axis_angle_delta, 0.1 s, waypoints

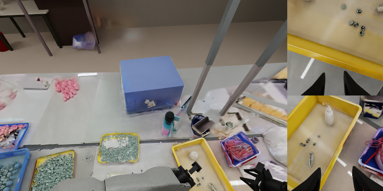R 306 -424 201, 51 47 -72, 68 -73 0, 45. L 311 -147 107, 17 -28 -94, -83 -55 2, 27. Base. Camera 160 62 995, 64 1 -76, -1 -100 -2

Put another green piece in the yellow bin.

right position: 0.0 0.1 0.0; rotation: 0.62 -0.40 -0.68 0.3; gripper: 4.5
left position: 0.3 2.9 -1.0; rotation: -0.80 -0.56 0.20 1.9; gripper: 2.8
base: 0.0 0.0 0.0
